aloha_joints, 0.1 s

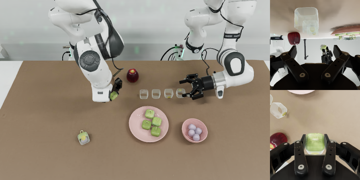R joints 11 17 11 -102 10 108 -21, 520 -139 122, -25 15 -96, 61 -74 -28, 45. L joints 8 8 -7 -139 -73 106 -33, 449 215 79, -1 -93 -37, 100 -2 2, 88. Camera 1042 -65 880, -59 3 -81, 3 100 2
[0.134, 0.134, -0.128, -2.429, -1.281, 1.857, -0.583, 1.00, 0.193, 0.296, 0.191, -1.780, 0.183, 1.882, -0.374, 0.52]

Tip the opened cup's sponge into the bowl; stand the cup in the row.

[0.091, 0.132, -0.160, -2.375, -1.244, 1.872, -0.669, 1.00, 0.155, 0.151, 0.231, -1.990, 0.361, 2.081, -0.615, 0.22]
